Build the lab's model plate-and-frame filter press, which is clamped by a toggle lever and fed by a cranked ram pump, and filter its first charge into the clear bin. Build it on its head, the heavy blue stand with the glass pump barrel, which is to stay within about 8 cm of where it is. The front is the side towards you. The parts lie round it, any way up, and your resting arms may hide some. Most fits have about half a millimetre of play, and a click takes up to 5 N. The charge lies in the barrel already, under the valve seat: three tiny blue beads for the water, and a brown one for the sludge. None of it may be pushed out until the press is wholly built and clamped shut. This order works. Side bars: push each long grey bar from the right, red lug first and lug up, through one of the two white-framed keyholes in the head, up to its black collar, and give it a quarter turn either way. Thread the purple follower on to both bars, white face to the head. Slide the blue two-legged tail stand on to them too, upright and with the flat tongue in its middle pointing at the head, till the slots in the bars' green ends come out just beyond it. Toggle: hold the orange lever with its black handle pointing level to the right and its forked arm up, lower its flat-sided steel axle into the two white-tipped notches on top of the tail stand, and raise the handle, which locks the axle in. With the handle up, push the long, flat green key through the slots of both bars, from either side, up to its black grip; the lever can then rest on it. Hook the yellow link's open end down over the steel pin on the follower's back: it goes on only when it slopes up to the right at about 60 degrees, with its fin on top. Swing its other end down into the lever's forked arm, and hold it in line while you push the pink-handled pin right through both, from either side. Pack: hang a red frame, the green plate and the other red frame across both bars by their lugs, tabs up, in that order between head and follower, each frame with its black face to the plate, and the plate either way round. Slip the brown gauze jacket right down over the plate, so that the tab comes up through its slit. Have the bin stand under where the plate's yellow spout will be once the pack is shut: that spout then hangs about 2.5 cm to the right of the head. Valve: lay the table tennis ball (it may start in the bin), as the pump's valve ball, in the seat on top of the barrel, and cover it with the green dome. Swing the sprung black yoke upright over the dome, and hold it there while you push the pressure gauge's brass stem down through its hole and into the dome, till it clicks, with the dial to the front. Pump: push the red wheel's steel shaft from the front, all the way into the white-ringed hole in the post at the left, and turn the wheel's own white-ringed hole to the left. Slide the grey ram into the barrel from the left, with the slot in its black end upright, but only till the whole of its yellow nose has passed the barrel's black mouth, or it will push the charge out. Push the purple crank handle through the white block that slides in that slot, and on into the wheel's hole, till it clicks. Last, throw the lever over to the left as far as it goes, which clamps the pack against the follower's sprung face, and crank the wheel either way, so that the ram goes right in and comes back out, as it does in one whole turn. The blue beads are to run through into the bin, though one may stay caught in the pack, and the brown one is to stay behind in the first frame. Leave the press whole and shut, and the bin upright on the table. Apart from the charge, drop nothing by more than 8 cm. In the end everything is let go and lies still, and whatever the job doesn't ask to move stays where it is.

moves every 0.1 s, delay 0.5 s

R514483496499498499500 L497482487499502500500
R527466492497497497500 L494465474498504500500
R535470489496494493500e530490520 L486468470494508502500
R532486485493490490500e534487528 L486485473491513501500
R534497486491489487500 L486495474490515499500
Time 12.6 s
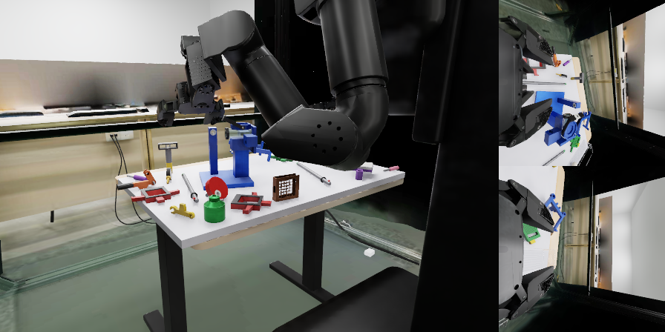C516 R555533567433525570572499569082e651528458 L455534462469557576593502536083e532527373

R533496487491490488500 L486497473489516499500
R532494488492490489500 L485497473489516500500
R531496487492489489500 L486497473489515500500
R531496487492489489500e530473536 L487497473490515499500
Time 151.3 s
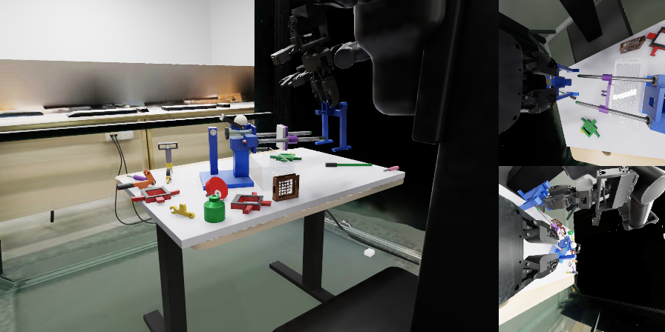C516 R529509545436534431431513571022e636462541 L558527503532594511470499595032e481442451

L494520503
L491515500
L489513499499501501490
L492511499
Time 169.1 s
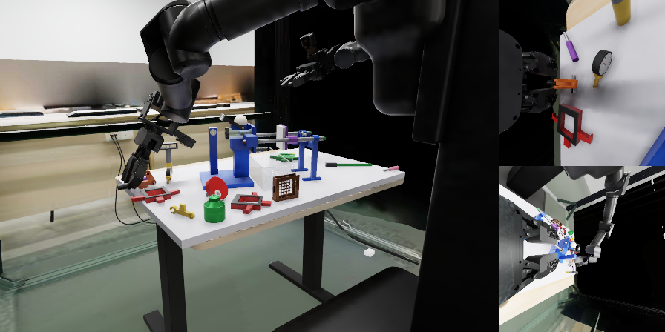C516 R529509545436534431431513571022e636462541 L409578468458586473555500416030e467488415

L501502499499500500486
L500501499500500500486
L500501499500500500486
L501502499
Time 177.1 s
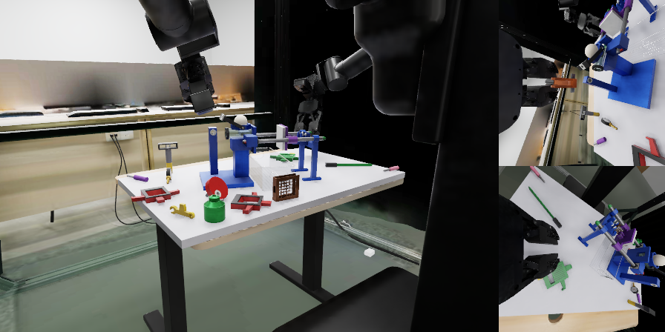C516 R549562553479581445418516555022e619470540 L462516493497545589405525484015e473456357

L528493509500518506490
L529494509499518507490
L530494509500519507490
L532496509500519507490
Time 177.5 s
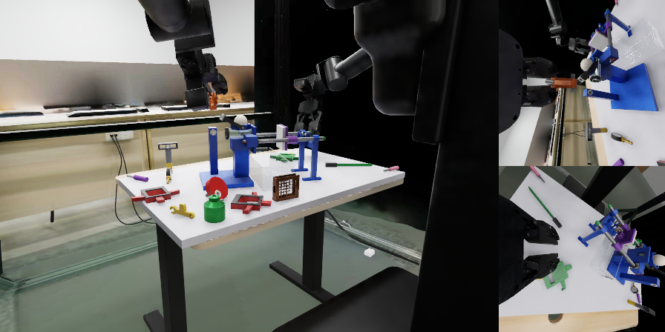C516 R549562553479581445418516555022e619470540 L473514496518545587402518510015e471458360

L532499509499518507490
L535501509498518507490
L535503508498517507490
L522501506499510505490
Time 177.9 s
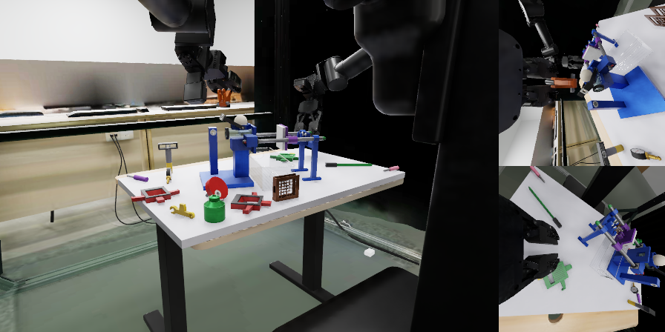C516 R549562553479581445418516555022e619470540 L487512500539549578409509540015e467461367

L522503505498510505490
L529508504497513506490e496514528
L528506505498511505490e497513525
L528508504498511505490
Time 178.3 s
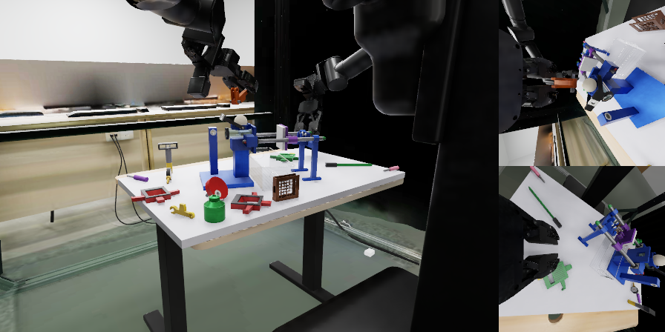C516 R549562553479581445418516555022e619470540 L499513502550555566419503559015e464464376

L532511504497513506490
L530509504498511505490
L528511503498510505490
L531514503497511506490
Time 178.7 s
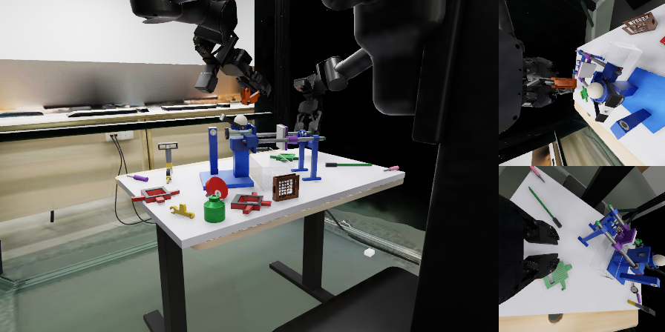C516 R549562553479581445418516555022e619470540 L509516504556561556430499571015e461468386

L533514503496512506490
L531516503496511506490
L531518503497510507490
L533520502497510507490
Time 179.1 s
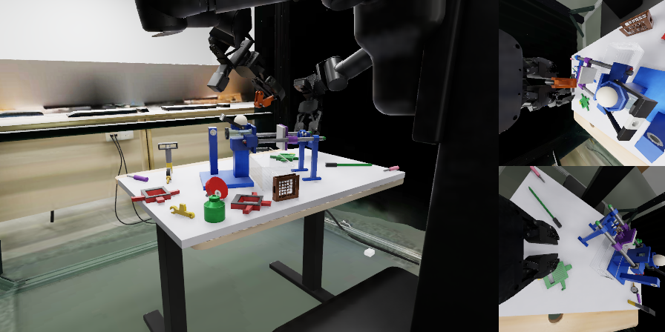C516 R549562553479581445418516555022e619470540 L520520506558568544442497582015e461471399

L522513501498506504490
L520514501497505504490
L524519501497506505490
L530521501497508506490
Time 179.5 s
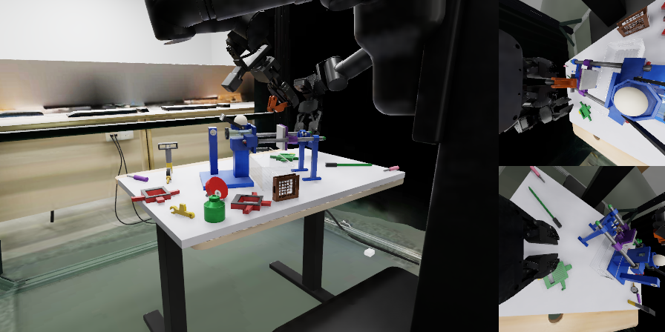C516 R549562553479581445418516555022e619470540 L532525507558574533454497589015e462473411

L520516500497505504490
L516512501498504503490
L514512501498504504490
L515512500499504503490
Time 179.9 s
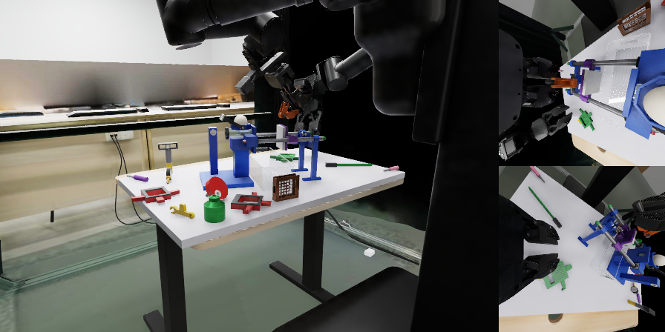C516 R549562553479581445418516555022e619470540 L541532508556579524463497593015e465474423

L512510501499503503490
L509508501499502502490
L508506500499502502490
L505505500
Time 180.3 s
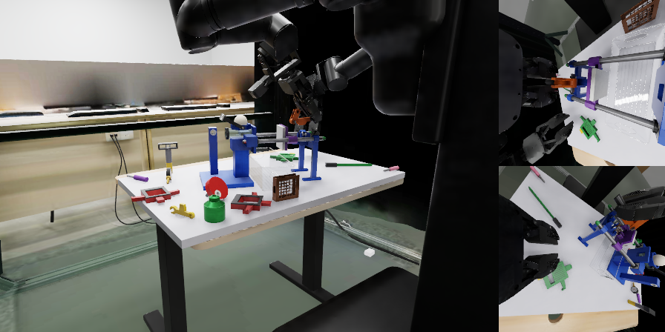C516 R549562553479581445418516555022e619470540 L550538508553583518470499595015e469475432

L505505500499502501490
L504505501
L505505500499502501490
L505504500
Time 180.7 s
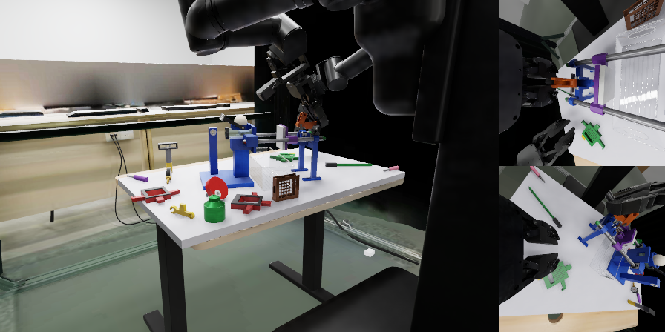C516 R549562553479581445418516555022e619470540 L554541509551585514474499597015e472476438

L504503500
L501502500
hold
hold
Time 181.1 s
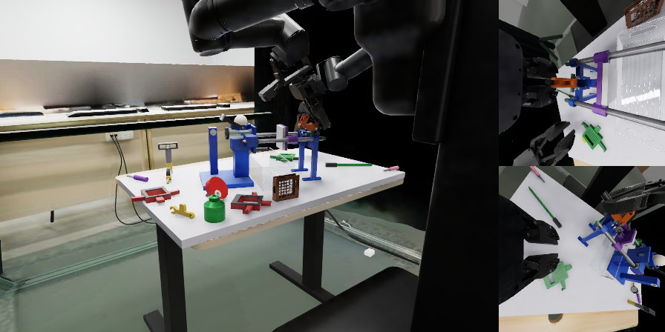C516 R549562553479581445418516555022e619470540 L556542509550586512476500597015e474476440

hold
hold
hold
hold
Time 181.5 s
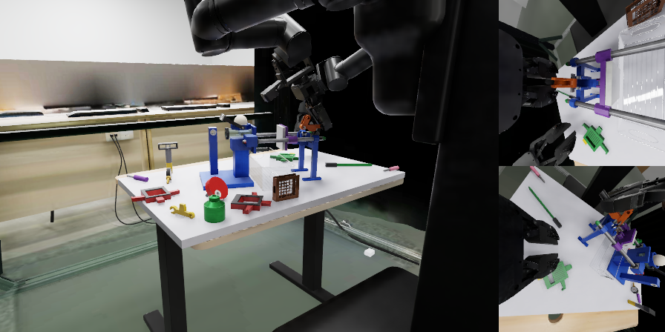C516 R549562553479581445418516555022e619470540 L557543509550586511477500597015e474476442

hold
L500504500500500501490
L500506500
L501507500500500501490
L500507499
L501507499
L501505499
L500504499
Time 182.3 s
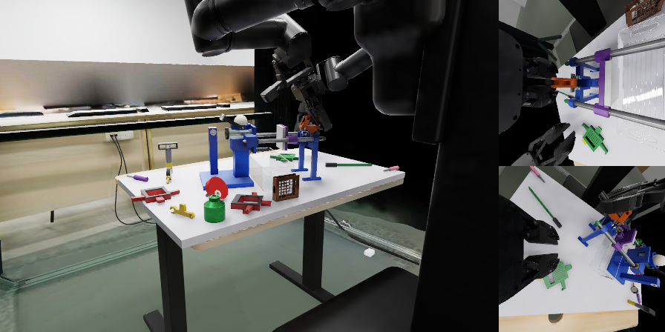C516 R549562553479581445418516555022e619470540 L557544509549587511477500597015e475476442

L501503500
L500503500
L500502500
hold
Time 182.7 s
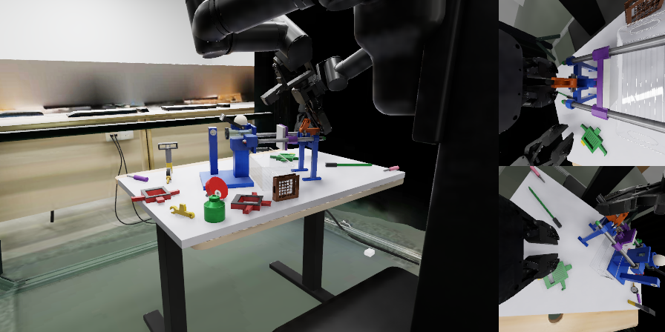C516 R549562553479581445418516555022e619470540 L557547509548587512477500597015e475477442

hold
hold
L500502500
L499504499
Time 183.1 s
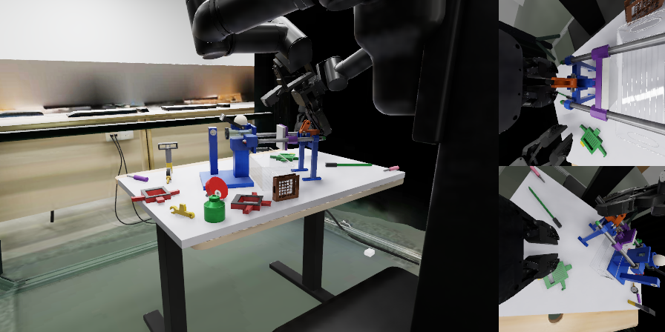C516 R549562553479581445418516555022e619470540 L557547509548587512477500597015e475478442

L500505500
L501504500
L501505500
L501506500
L500504499
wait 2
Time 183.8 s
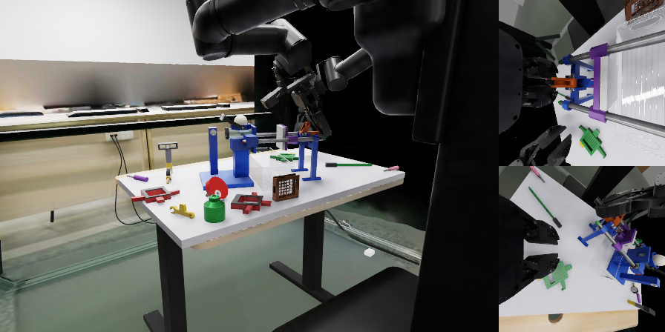C516 R549562553479581445418516555022e619470540 L557549509548587511477500597015e475478442

hold
hold
L502500500500501501490
L503501500499502503490
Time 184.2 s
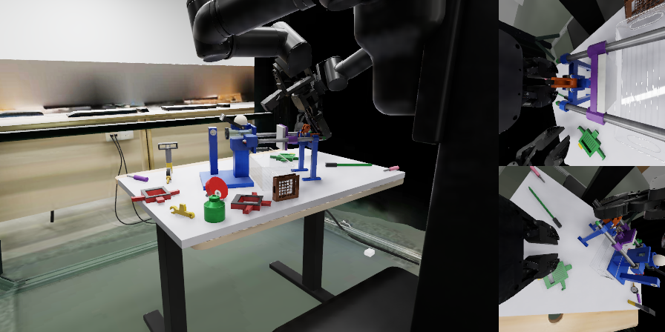C516 R549562553479581445418516555022e619470540 L557551509548587512477500597015e476479442

L503501499
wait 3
L499500500500500500514
L500500500500500500509
L500500500500500500507
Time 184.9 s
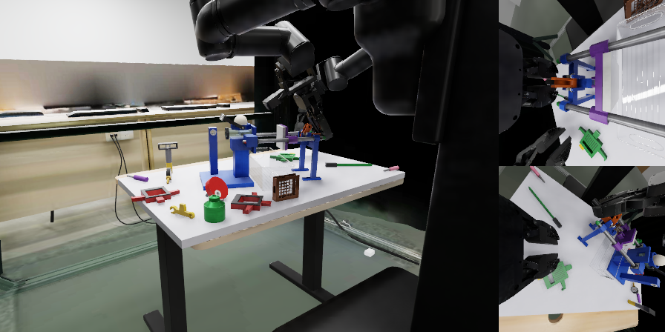C516 R549562553479581445418516555022e619470540 L558551509546588510478500598015e477478444

hold
hold
hold
hold
L495489499
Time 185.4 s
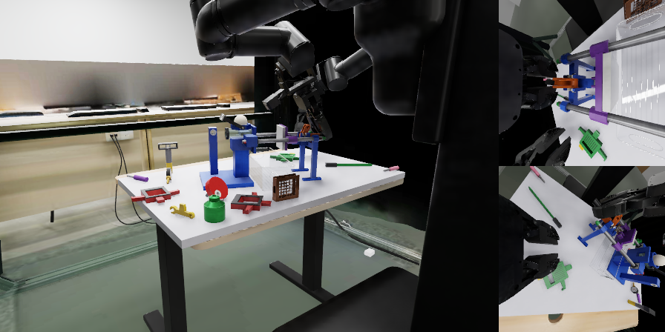C516 R549562553479581445418516555022e619470540 L558551509546588510478500598022e477478444

L490480498
L486473499
L486472500
L493473500507496502507
L500474500513492505507
L507481496515492505506
